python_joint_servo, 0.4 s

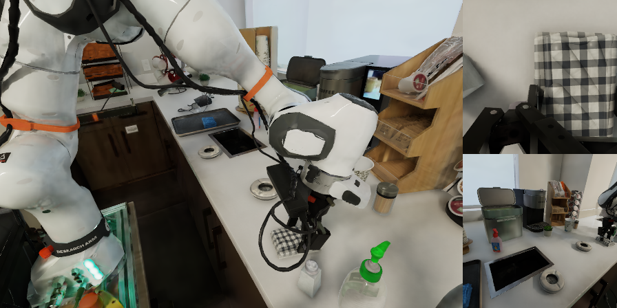R joints -7 24 -23 -114 10 123 -20, 470 -259 23, -24 11 -97, 29 96 4, 66. Camera 202 -547 484, 34 80 -49, 90 -43 -9
arm.servo_j([-0.120, 0.423, -0.399, -1.997, 0.177, 2.143, -0.349])
arm.gripper.move(0.066)

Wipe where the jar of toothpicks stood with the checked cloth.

arm.servo_j([-0.077, 0.346, -0.420, -2.123, 0.124, 2.216, -0.288])
arm.gripper.move(0.027)
